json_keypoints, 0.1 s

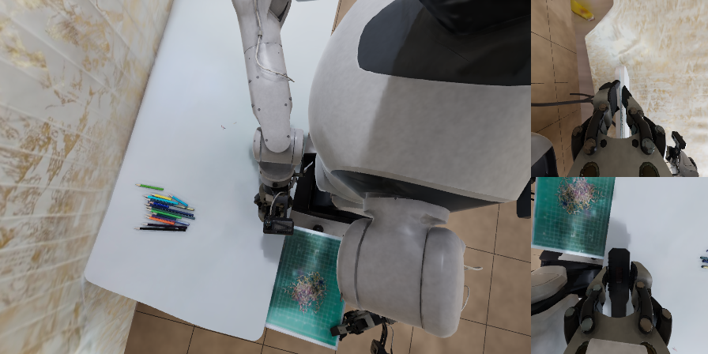R 152 202 115, -8 61 -79, 99 11 -1, 36. L -91 499 12, 82 56 -12, 15 -1 99, 2. Camera 170 210 851, 3 -15 -99, -98 -18 0
{"right": {"points": [161.7, 128.2, 209.1, 124.5, 198.6, 115.1, 179.7, 204.8, 114.4]}, "left": {"points": [-189.3, 431.7, 26.3, -89.4, 499.0, 23.3, -92.8, 499.3, 1.1]}}

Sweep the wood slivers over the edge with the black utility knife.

{"right": {"points": [163.5, 124.8, 213.1, 146.6, 197.6, 118.7, 166.5, 199.3, 118.6]}, "left": {"points": [-189.4, 431.6, 26.3, -89.6, 498.9, 22.1, -92.6, 499.1, 2.3]}}
